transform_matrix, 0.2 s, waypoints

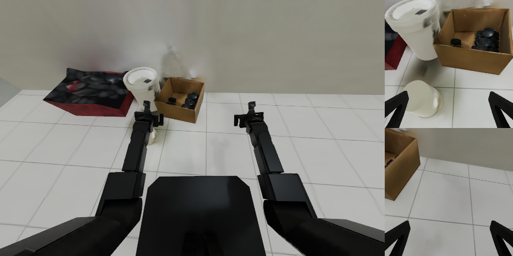R 604 -278 460, 84 -10 -53, -1 -99 17, 99. L 614 267 467, 85 8 -52, 0 -99 -16, 99. Base. Camera 220 25 973, 51 1 -86, -1 -100 -1
right matrix: 0.538 -0.014 0.843 0.604 0.137 -0.985 -0.104 -0.278 0.832 0.171 -0.528 0.460; gripper: 0.099
left matrix: 0.530 -0.003 0.848 0.614 -0.136 -0.987 0.082 0.267 0.837 -0.159 -0.523 0.467; gripper: 0.099
base: 0.000 0.000 0.000

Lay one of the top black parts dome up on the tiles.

left matrix: 0.531 -0.003 0.847 0.614 -0.136 -0.987 0.082 0.267 0.836 -0.159 -0.525 0.467
base: 0.010 -0.002 0.008
